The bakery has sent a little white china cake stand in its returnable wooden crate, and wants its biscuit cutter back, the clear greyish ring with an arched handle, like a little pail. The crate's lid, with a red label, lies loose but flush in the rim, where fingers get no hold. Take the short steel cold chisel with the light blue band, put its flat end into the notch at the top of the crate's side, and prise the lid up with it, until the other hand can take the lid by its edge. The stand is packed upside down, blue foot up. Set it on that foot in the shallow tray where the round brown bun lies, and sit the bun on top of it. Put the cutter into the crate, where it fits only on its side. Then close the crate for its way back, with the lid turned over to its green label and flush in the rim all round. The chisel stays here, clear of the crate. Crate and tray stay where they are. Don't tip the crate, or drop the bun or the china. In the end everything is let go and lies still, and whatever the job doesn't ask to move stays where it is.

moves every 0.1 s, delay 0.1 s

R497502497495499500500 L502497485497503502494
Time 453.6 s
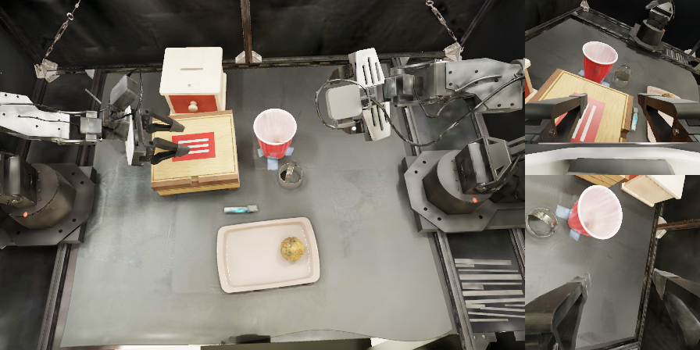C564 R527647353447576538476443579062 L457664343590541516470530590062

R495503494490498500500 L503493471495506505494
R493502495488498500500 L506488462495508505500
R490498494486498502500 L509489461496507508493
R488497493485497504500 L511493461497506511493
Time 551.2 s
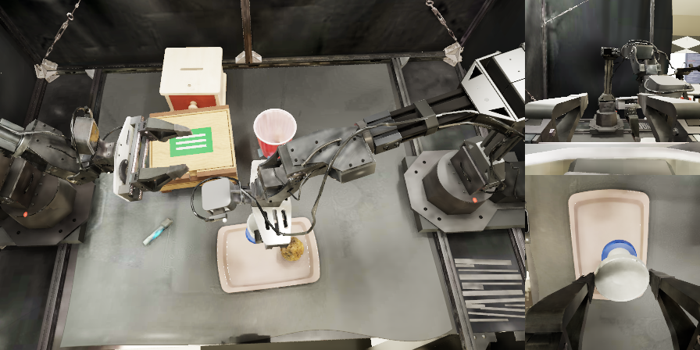C564 R493670298480598492486505599052 L466635320595468500500501600062

R489531489503501490490 L500504501
R490530491503501490490
R491527493503501491490
R493523496502501493490
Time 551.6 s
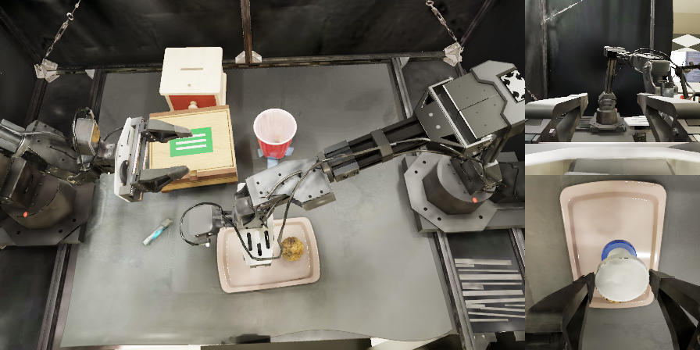C564 R491683294494600497487502599052 L466636320595469500500501600062

R493518497502501495490
R494511497501501497490
R495507497
R497505497
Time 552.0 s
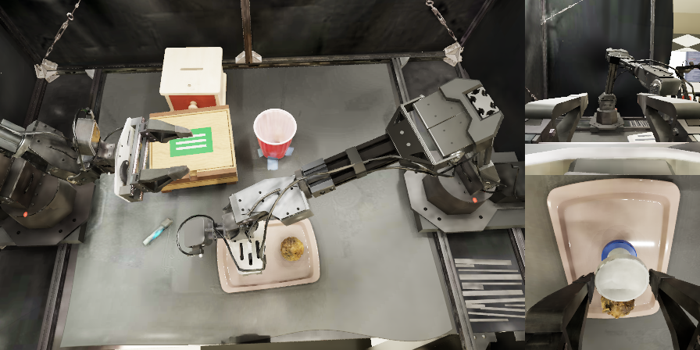C564 R490692294502600500489501599052 L466636320595469500500501600062

R496503498
R497501499
R499501499
R500502499
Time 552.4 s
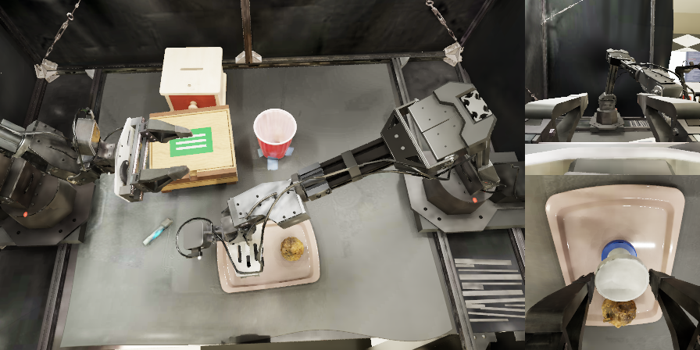C564 R488695293501600499489501599052 L466636320595469501500501600062

R501504500
R502505500
R502503500
hold
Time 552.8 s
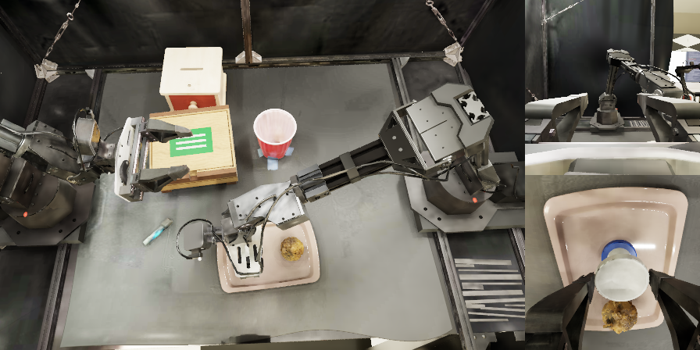C564 R488697293500600499489501599052 L466636320595469501500501600062

R502501500
hold
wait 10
R502501500500500499514
R502501500500500499510
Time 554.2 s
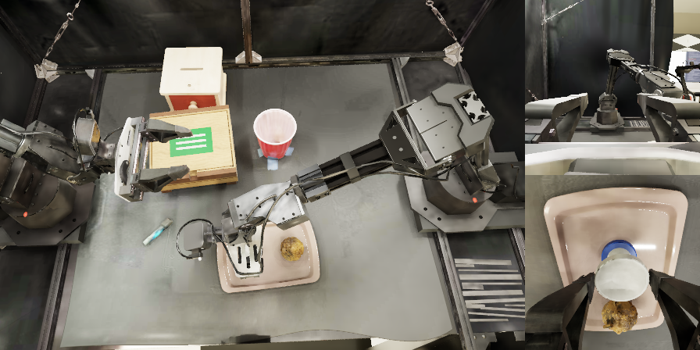C564 R488697293500600499489501599053 L466636320595469501500501600062

R502500500500500500507
R501497500
R500497500
R499495499
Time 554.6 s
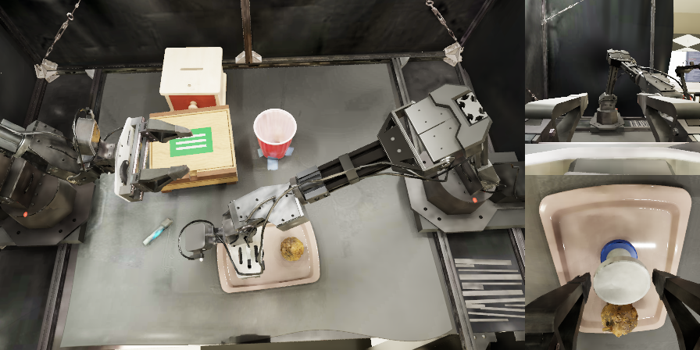C564 R489698294501600500489501599061 L466636320595469501500501600062

R499484499
R499473499
R505468499
R509469499
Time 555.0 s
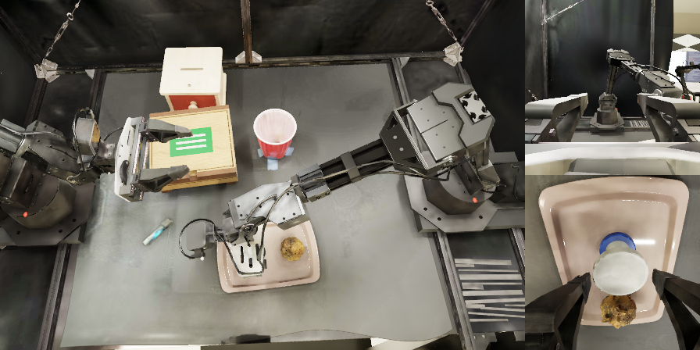C564 R490695294503600500489500599061 L466636320595469501500501600062

R521480500
R530491501
R529497501
R518499501
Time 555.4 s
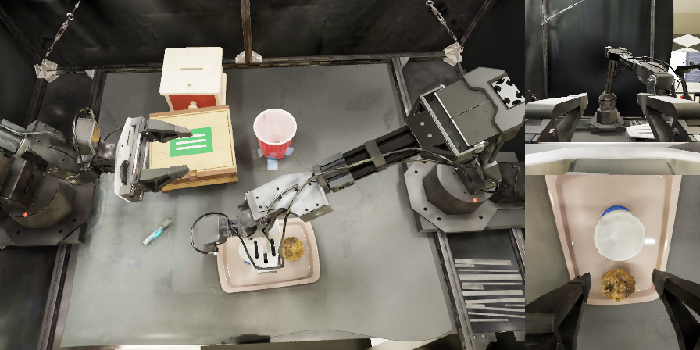C564 R498689294501600500489501599061 L466636320595469501500501600062

R515499501
R515499501
R515499501
R512499500
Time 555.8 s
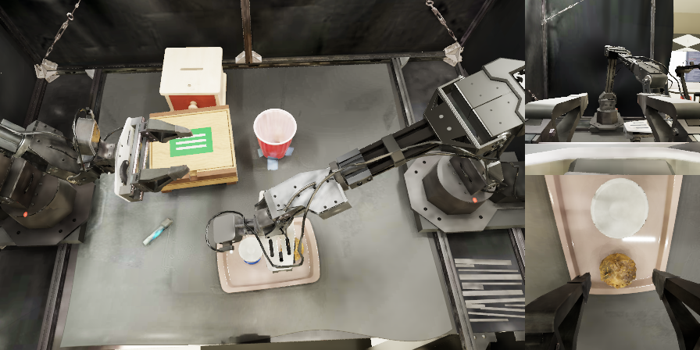C564 R504689295501600500489501599061 L466636320595469501500501600062

R510499500
R508499500
R508499500
R508500500
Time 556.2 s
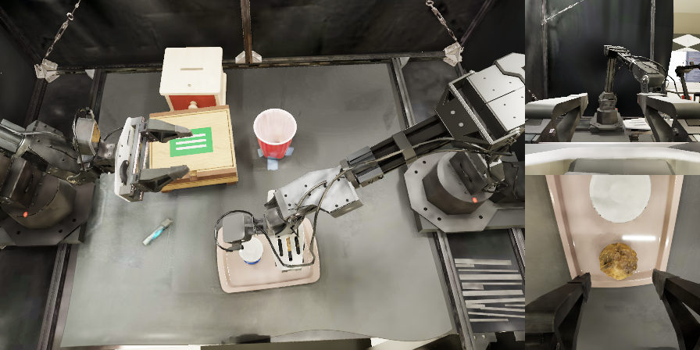C564 R507689295501600500489501599061 L466636320595469501500501600062

R508500500
R505500500
R502499500
hold
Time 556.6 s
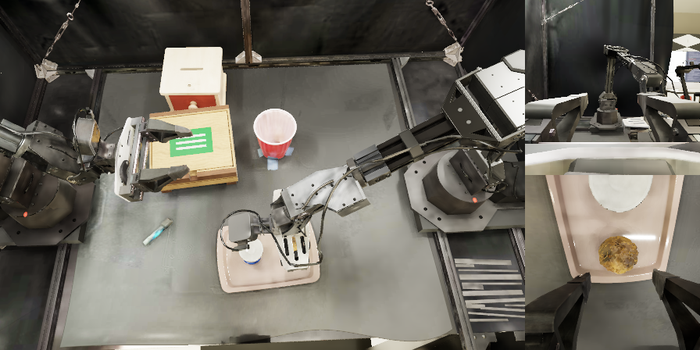C564 R509689295501600500489501599061 L466636320595469501500501600062

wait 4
R503513500
R505522500
R504522499
R503523499
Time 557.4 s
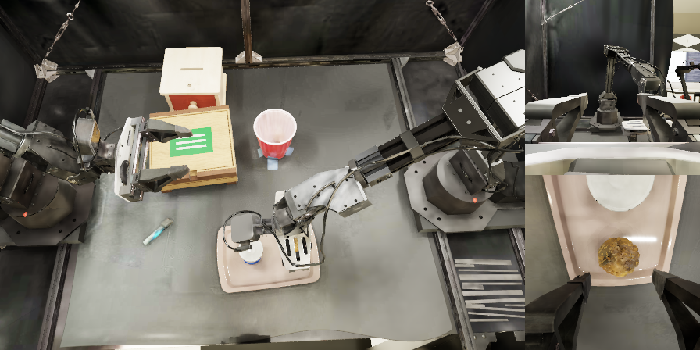C564 R510692296499600499489501599061 L466636320595469501500501600062

R502523500
R502522500
R502516500
R503514500
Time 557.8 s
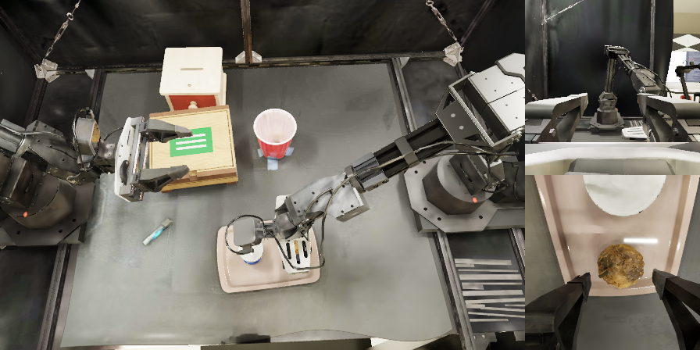C564 R510698295499600499489501599061 L466636320595469501500501600062

R502514500
R502515500
R502515500
R502515500
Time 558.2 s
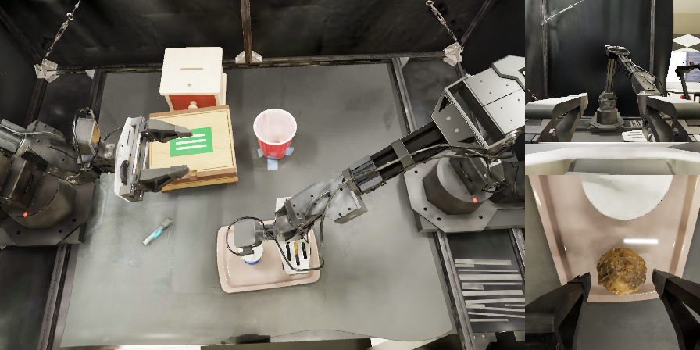C564 R510701295499600499489501599061 L466636320595469501500501600062

R502513500
R502511500
R503509500
R502507500501500498480
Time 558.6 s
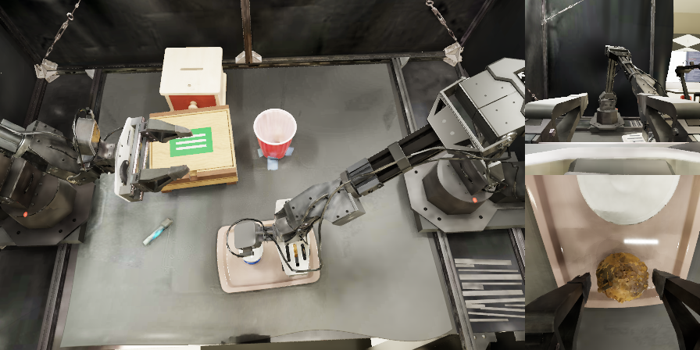C564 R510703295499600499489501599061 L466636320595469501500501600062

R503506500501500498480
R502506500501500498488
R502506500501499498490
R502506500501499498491
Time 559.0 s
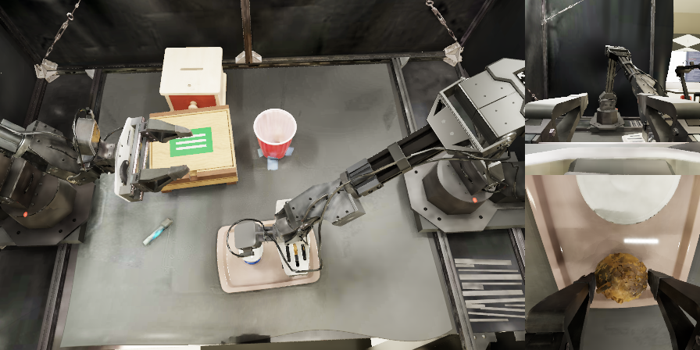C564 R511703295499600499490501599050 L466636320595469501500501600062

R501505500500499498491
R502505500
R502505500
R501505500
R501505500
R501505500
R502505500
R502505500
R502505500
R502505500
R502505500
R502505500
R502505500
R502505500
R501490500
R501474500
R498461500
R493451499
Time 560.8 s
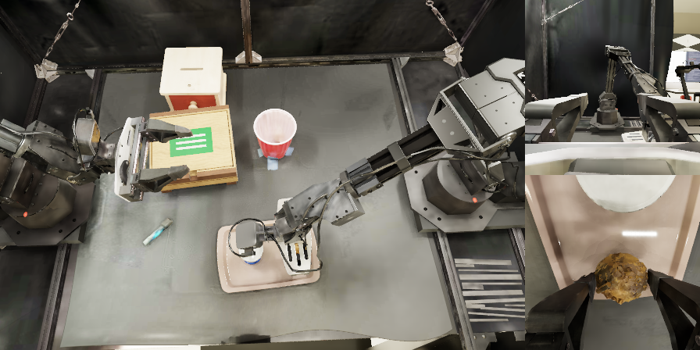C564 R513700296504600500490500599050 L466636320595469501500501600062

R484454498499500503490
R477460498499500503490
R466473498500500503490
R458484499
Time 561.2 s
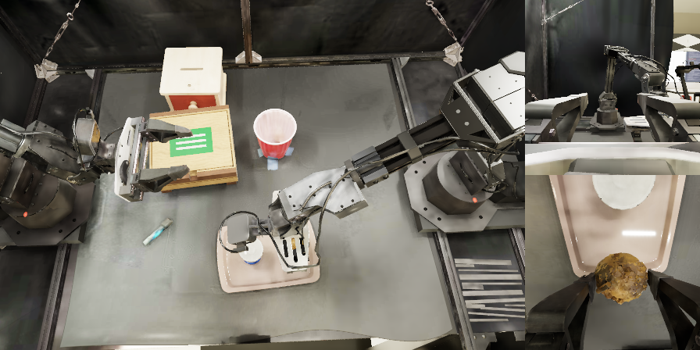C564 R508687294503600500489500599050 L466636320595469501500501600062

R462493501
R464495502
R467496502
R469496501
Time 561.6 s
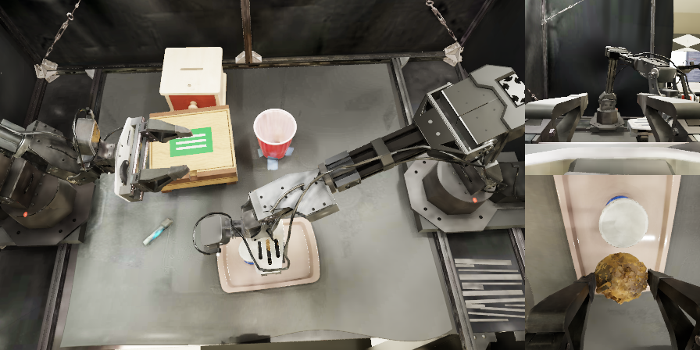C564 R497686293503600500490500599050 L466636320595469501500501600062

R476496502
R482499503
R485502503
R488501503
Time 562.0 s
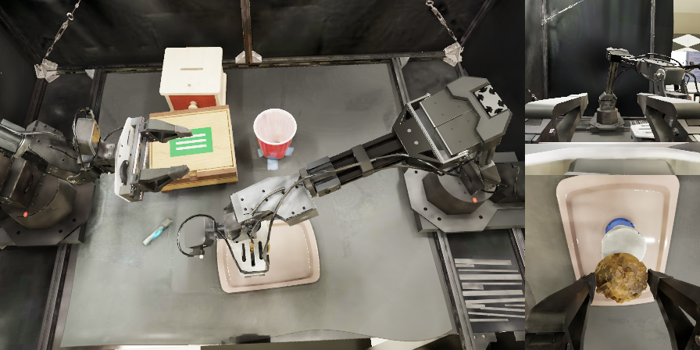C564 R491687292503600500490500599050 L466636320595469501500501600062

R490501503
R491501503
R492501504
R493501504
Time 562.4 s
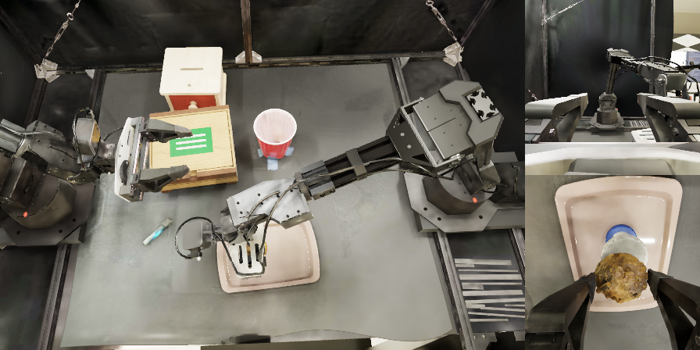C564 R490689292503600500490500599050 L466636320595469501500501600062

R494503504
R496505504
R497503504
R498502505
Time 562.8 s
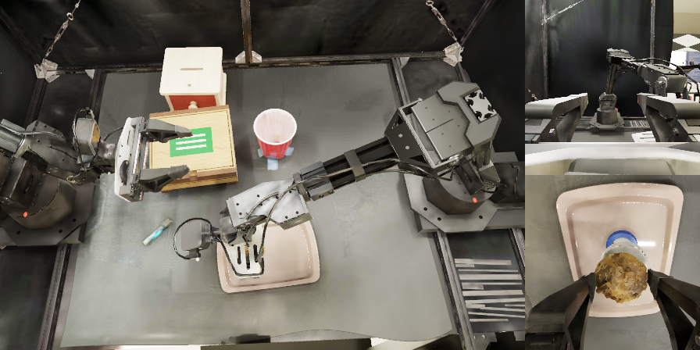C564 R489690292501600500490501599050 L466636320595469501500501600062

R499501505
R499501505
R498501505
R499501504
R499501503
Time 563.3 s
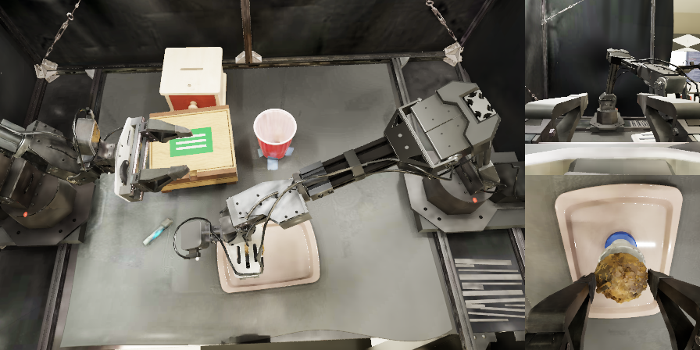C564 R488691292501600500489500599050 L466636320595469501500501600062

R500501502
hold
hold
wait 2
R500500500500500500514
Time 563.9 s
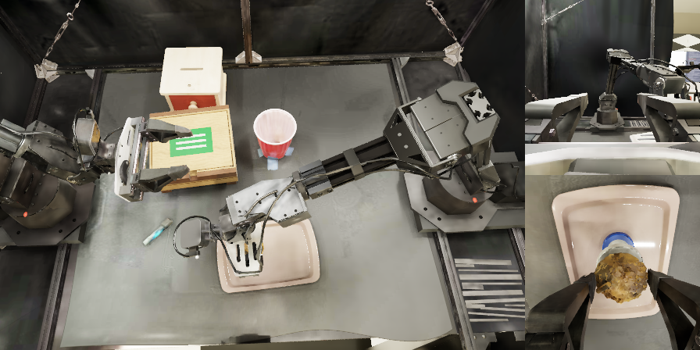C564 R488691293501600500490500599050 L466636320595469501500501600062

R500500500500500500513
R500499499500500500508
hold
R499498500
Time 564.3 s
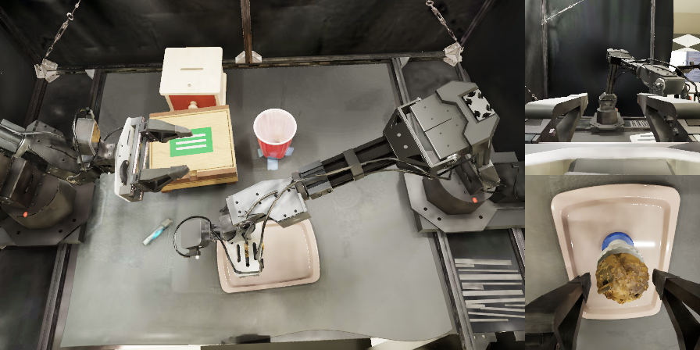C564 R489691293501600500490500599061 L466636320595469501500501600062

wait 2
R499489500
R499480500
R499470499
R499463500
R503453500499500504500
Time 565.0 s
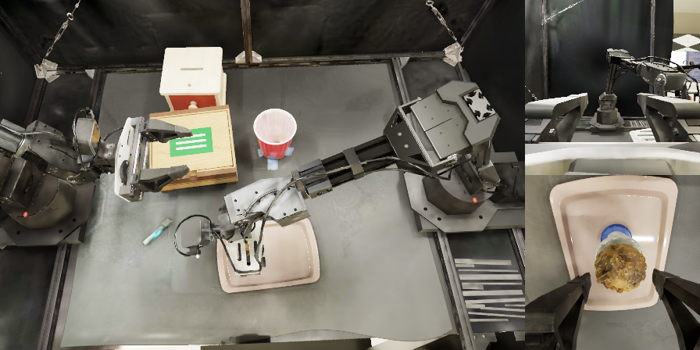C564 R490688293505600501489500599061 L466636320595469501500501600062

R508448499498500504500
R505461499498500504500
R500475499499500504500
R497486498499500503500
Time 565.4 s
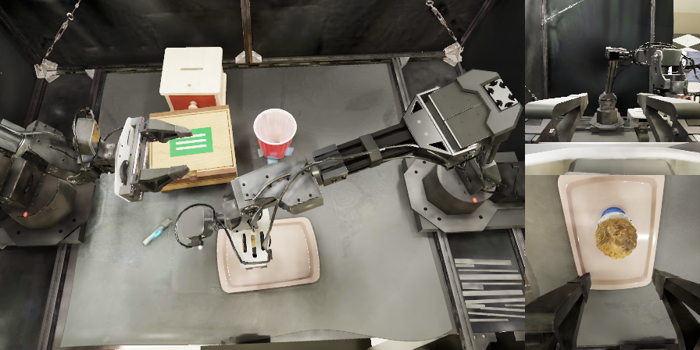C564 R493677294504600501489500599061 L466636320595469501500501600062

R497488498499500503500
R497488498499500503500
R497488498499500503500
R497490498499500503500
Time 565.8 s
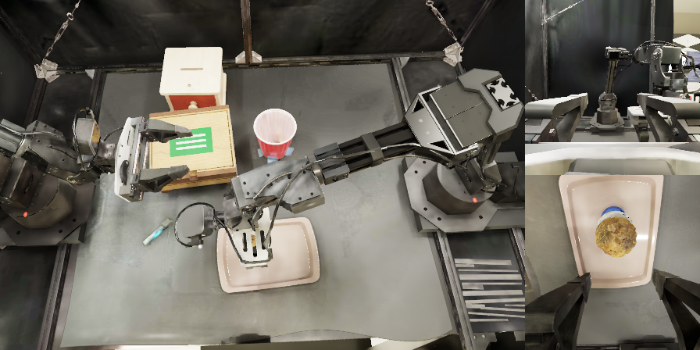C564 R493676294503600500489500599061 L466636320595469501500501600062

R498494499
R499497499
hold
hold
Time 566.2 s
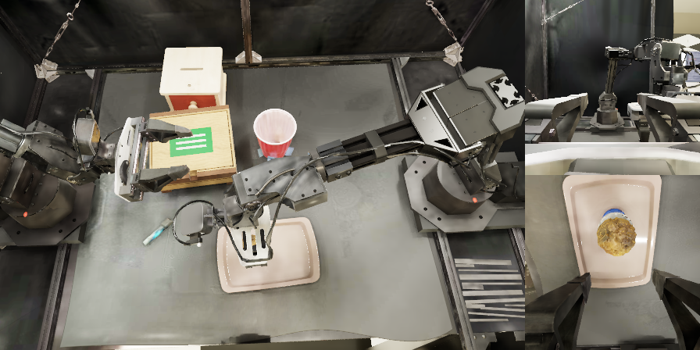C564 R492674294501600500489500599061 L466636320595469501500501600062

hold
hold
hold
hold
